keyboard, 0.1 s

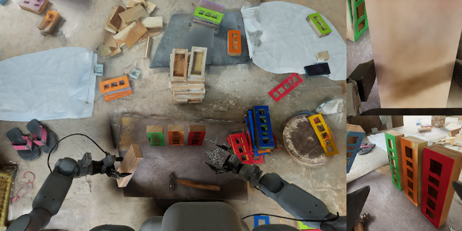R 167 1252 304, -80 28 53, 55 1 83, 100. L -235 1339 260, 82 55 13, 34 -29 -89, 81. Camera 1513, -1 93 37, 100 1 0

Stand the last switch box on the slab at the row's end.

L> r1 x41
